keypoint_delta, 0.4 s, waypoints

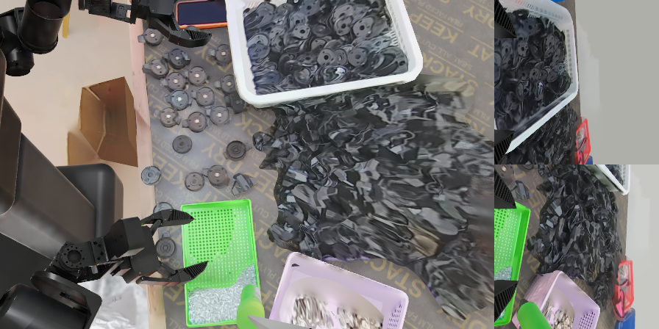R -85 899 196, 81 52 29, 32 3 -95, 77. L -55 862 642, 96 26 -7, -7 0 -100, 94. Camera 1071, 0 93 36, 100 0 0

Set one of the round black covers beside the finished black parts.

R534506574467549480461548491
